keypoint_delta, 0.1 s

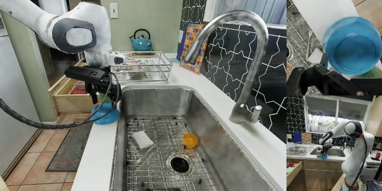R -144 323 522, 1 100 1, -90 0 43, 89. Camera 369, 1 46 89, 100 -2 0

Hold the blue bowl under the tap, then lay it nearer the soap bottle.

R499471498498499499498499499
